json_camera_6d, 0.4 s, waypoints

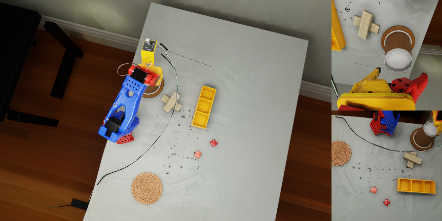R -40 -113 688, 17 -16 97, -97 -20 14, 78. Camera 800, 0 -14 -99
{"arm": {"position": [-0.040, -0.113, 0.688], "rotation": [-0.168, 0.967, 0.193, -0.971, -0.196, 0.136], "gripper": 0.078}}

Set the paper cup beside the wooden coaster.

{"arm": {"position": [-0.043, -0.115, 0.692], "rotation": [-0.121, 0.976, 0.183, -0.979, -0.148, 0.141], "gripper": 0.079}}
